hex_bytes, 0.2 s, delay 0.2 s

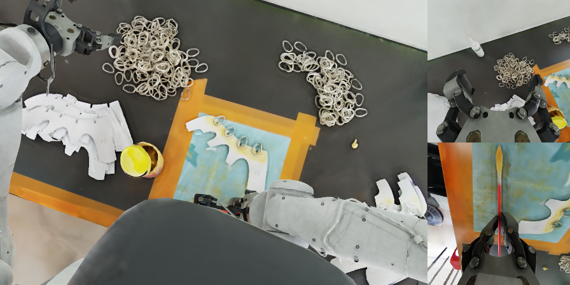R 50 1014 33, -30 95 4, 13 0 99, 5. L -223 829 387, 46 61 64, 80 2 -60, 120. Camera 1038, 0 98 18, 100 0 0

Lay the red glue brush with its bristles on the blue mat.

7F0807831800800800FFF800800800800800800000
